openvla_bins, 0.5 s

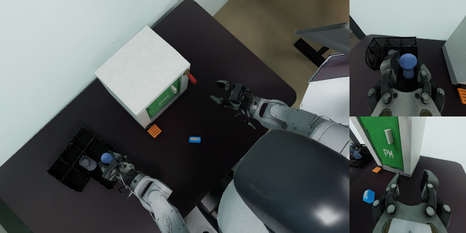R 157 -104 1214, -90 -40 18, 43 -89 18, 55. L -261 158 1185, -80 -51 32, 57 -80 16, 45. Camera 1334, 0 -19 -98

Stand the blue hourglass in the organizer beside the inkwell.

128 128 128 128 128 128 116 101 110 138 128 128 128 81
